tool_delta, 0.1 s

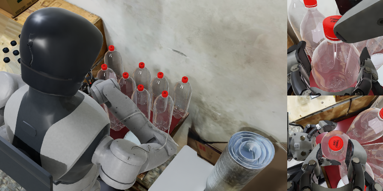R -248 1023 757, -42 68 61, 83 0 57, 47. L -250 1090 771, 77 7 63, 63 0 -78, 92. Camera 1356, 0 82 57, 100 0 0

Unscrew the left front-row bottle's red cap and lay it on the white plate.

R501503507497499501499 L500500500500500500482
